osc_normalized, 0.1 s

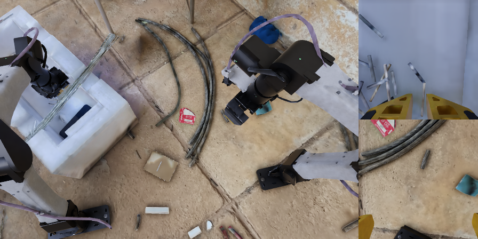R 210 -223 211, 14 9 -99, 53 -85 0, 93. L 464 356 90, 27 4 -96, 55 -82 12, 11. Camera -3 -1 796, 33 -4 -94, -21 -98 -3

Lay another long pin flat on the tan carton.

[0.000, 0.000, 0.000, 0.000, 0.000, 0.000, -0.99, 0.000, 0.007, -0.002, 0.001, -0.002, 0.006, 0.77]
